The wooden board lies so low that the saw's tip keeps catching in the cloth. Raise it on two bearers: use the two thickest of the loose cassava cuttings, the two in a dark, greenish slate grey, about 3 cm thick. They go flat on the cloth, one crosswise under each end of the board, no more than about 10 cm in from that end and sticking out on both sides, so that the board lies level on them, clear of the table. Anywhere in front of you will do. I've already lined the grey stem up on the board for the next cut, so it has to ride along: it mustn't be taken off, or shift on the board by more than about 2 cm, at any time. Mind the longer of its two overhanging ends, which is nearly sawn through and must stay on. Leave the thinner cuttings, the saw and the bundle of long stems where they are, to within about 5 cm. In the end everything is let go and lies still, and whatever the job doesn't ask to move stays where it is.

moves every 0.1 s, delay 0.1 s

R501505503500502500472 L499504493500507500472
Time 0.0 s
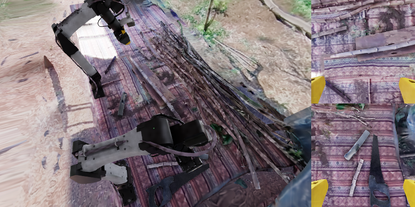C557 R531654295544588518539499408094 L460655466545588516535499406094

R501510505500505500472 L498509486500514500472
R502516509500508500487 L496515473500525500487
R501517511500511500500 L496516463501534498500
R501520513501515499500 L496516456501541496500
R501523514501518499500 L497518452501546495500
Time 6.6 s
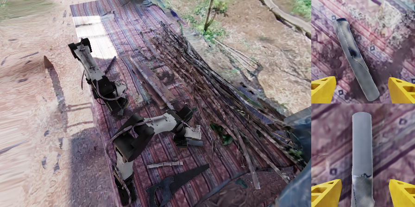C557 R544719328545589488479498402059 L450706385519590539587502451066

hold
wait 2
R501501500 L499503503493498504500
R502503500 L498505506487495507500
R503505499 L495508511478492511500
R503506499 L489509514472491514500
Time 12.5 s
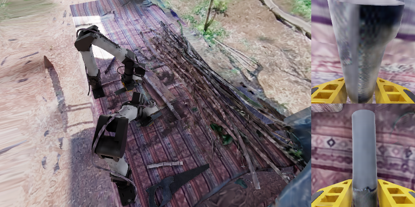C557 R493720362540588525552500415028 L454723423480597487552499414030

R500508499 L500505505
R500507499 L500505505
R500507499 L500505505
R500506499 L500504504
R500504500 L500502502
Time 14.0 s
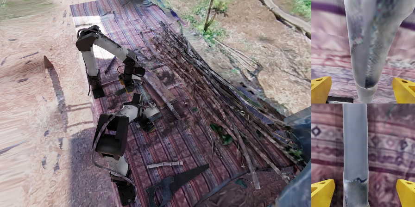C557 R492720357538591516553492416077 L450718425472595487551503414077

R522423529510477500500 L522435533503523481500
R532441532508463501500 L523457552505538477500
R535469528502451502500 L517478564506549477500
R531484530500443502500 L516487568506556477500
R528494533499438502500 L515491567503560476500
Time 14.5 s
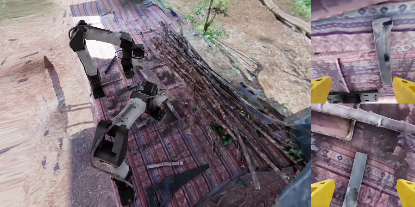C557 R507700366528590533579498439077 L459703445497600496519496402077

R526496534500436502500 L509495563501563478500
R526494533502436502500 L508498558497565480500
R527492534505436501500 L512499553493567479500
R527490534507439501500 L520498551489566478500
R526490533508441501500 L524493549488564475500
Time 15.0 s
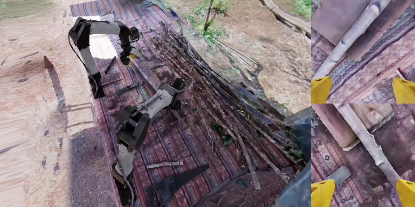C557 R523704375495594533600503506077 L460705475513598485454493412077

R521490530510451500500 L524491538489555476500
R517491526511459499500 L523490530491545478500
R507490517510473499500 L519489515495530482500
R502490513509484499500 L516490506499518486500
R498490507507492501500 L512490499499509490500
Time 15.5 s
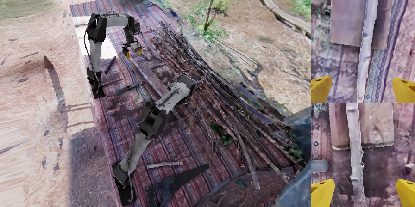C557 R530704382480593531587502550077 L464706487516592465417494445077

R497491506505496502500 L510490498499505493500
R497493505504498503500 L509490498498502494500
R497493504504499503500 L508491498498501495500
R498495503503500503500 L507493499499501496500
R499497501 L505496499
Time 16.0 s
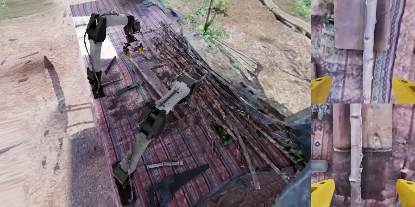C557 R530702383479592534585500553077 L466704487520591463414498449077

R500498501 L503498499
L501500499
hold
hold
hold
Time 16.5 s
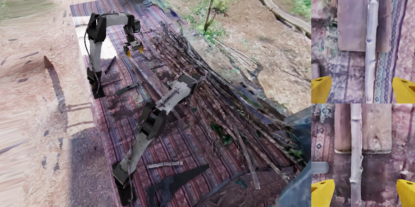C557 R529701383477591535585501553077 L467703487521590463414499449077

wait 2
R497511502 L500511497500501501500
R495522504 L500522495500503501500
R489538504499501501500 L500538492499504501500
R486543502498502501500 L499549487498506502500
R484538502 L498549485498505503500
R484529504 L498544486498504502500
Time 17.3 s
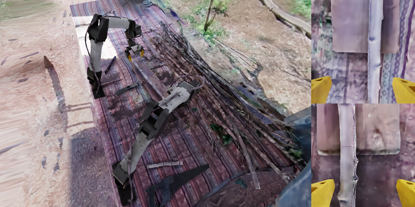C557 R529718384477591535586502551077 L468716486520590463412500452077

R487519504 L497533489499503502500
R489515502 L497526490
R491509500 L497516492
R491506499 L496510493
R491504500 L496507495
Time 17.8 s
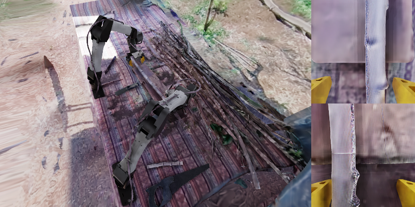C557 R528723386477591536586501551077 L468724484519590462411499454077

R491503500 L496507495
R492502500 L497507495
R492502500 L497507495
R493501499 L497505496
R493501499 L498503498
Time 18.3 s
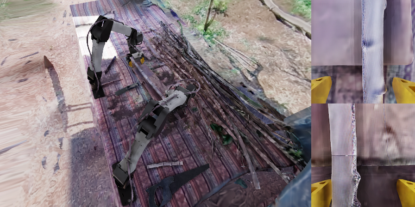C557 R528724386478590536586501550077 L467725483519590461411498454077

R494501498 L498502499
R494501498
R497501498
hold
hold
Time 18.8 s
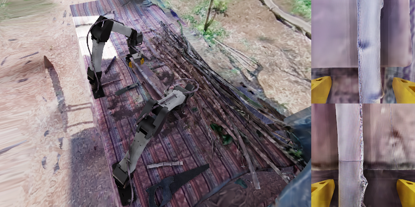C557 R526724386478591535586501551077 L467726483518590461411498454077

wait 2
R493499507501500501500 L506499492498500499500
R487497515502499502500 L511499485497500497500
R472491526507495506500 L518496473492500494500
R461485536512492510500 L522492464486500491500
R451477543518489514500 L525487454481501489500
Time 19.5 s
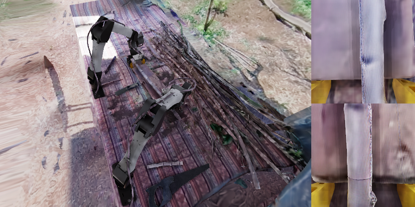C557 R523724388477591534586502551077 L469726480519590460411499455077

R434469554523484518500 L533483442476503485500
R428462558526482520500 L537479438474503483500
R422455562528481522500 L540475434472504481500
R422443563531480521500 L542468435473505479500
R422430566533480521500 L544460436473505478500
R422420566534479520500 L546450438474505476500
R423409567536479519500 L549440440476505474500
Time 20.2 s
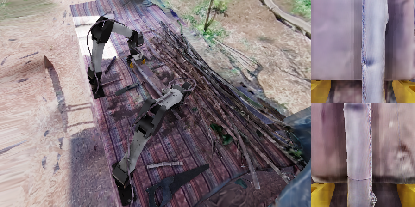C557 R523724388477591534586503551077 L469726480519590460412498453077

R423400567537479519500 L549432440476505474500
R425392568538479518500 L550424442477505473500
R425385569539479517500 L550419443477504472500
R425382569540479517500 L550419443477504471500
R424386567540479517500 L549423442477504472500
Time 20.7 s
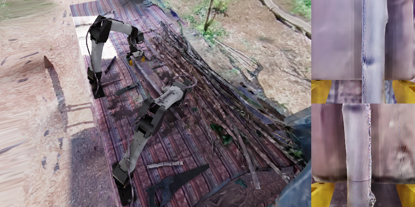C557 R522717387475592531586506550077 L469717480518590460411497454077

R423389566540479517500 L548426441476504472500
R423398565540479518500 L548435441476504472500
R422404565540479518500 L548441441476504472500
R422409565540479518500 L547446440476504473500
R422410564540479518500 L547446440475504473500
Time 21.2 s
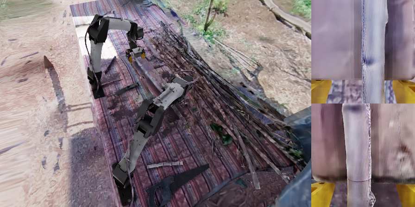C557 R522712387476592531586505550077 L470712480518590461411498454077

R422410564540479518500 L547446440475504473500
R421410564540479518500 L547446440476504473500
R421410564540479518500 L547447440476504473500
R421410564539479518500 L547447440475504473500
R420413557539479519500 L541451433475504473500
R418416550539479519500 L536454426474504474500
R416418539539480519500 L528455416473504474500
R416419530539480519500 L524455410473504475500
R417419524539481519500 L520454405472503475500
R420420520539481519500 L517454403472503475500
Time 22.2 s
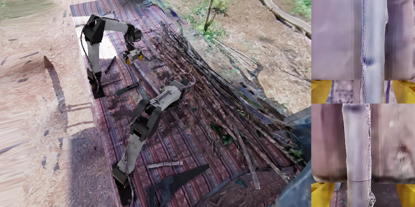C557 R517711379477592532586504550077 L464711472519590462411499454077

R422422518539482519500 L515455403471503475500
R425425518539482519500 L513456405470503475500
R427427518539483519500 L512457406470503475500
R430429517539483519500 L511458407469503475500
R433433517539484519500 L510459408469503476500
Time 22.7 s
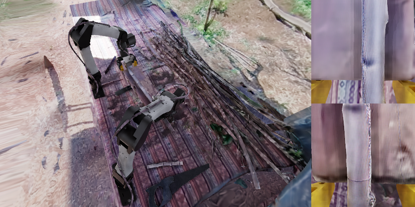C557 R507710362477592532586504550077 L454711455519591463411500454077

R435436517539484519500 L509461409468503476500
R439440522539484519500 L510463414468503476500
R442443525539484519500 L511465418467504477500
R447443533539485519500 L516464426467504477500
R450443537539485520500 L518463431466504477500
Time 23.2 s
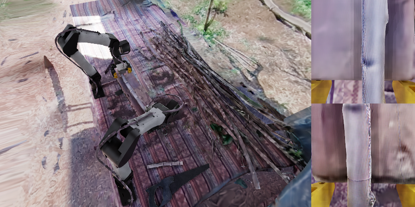C557 R499712347478592532586503550077 L446713440520591463411501454077

R456449546538485520500 L522467439466504479500
R459455552537485521500 L525472444465504480500
R461456555537485521500 L526473447465504480500
R461457555536485522500 L525474447465504481500
R462460553534486521500 L524472449466503482500
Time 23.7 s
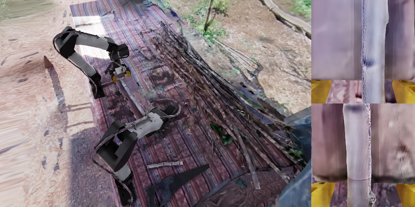C557 R498715345478592533586502550077 L445716438520591463411501454077

R464461551532487520500 L523472451468503482500
R465457552533487520500 L524468452468503482500
R465455552533487520500 L525466452468503481500
R465454553533487520500 L526465453468503481500
R465454552533487520500 L526465452468503481500
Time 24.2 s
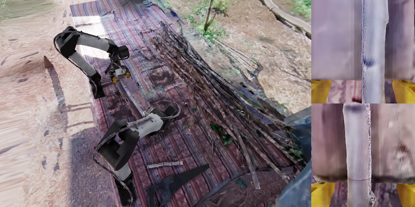C557 R497717345478592533586503550077 L445719438519591463411499454077

R465454553533487520500 L526465452468503481500
R465454553533487520500 L526465452468503481500
R465454553533487520500 L526465452468503481500
R465454553533487520500 L526465452468503481500
R474464542526490516500 L520473462474502485500
R483474532520493513500 L515480472480501489500
R492483522514495508500 L509487483487500493500
R502491512508497504500 L504493494494499497500
R511490499506498501500 L496491507496499498500
R521489486503499499500 L487489521499499500500
R522471485503499499500 L490472524
R522452490505499497500 L498454524503502496500
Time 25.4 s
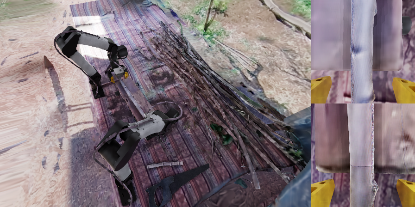C557 R498716339473592529586510550077 L439716440515590458413492452077

R523436503509498494500 L503444521504502494500
R524430508511498492500 L504442518505501493500
R520441508509498493500 L504450515506500494500
R518451507508499494500 L504458513505500495500
R515466507508499495500 L503473510504499496500
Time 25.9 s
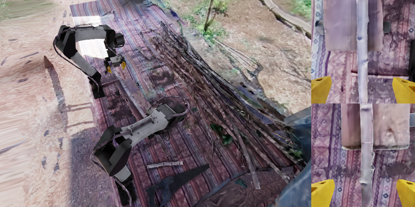C557 R501698337474592530586508551077 L439699444516590459411494454077

R514477507508499495500 L503484508503499496500
R512483507507499496500 L501490506502499497500
R511483507507500496500 L501491506502498498500
R511483507507500496500 L502491505502498498500
R511483507507500496500 L502491505502498498500
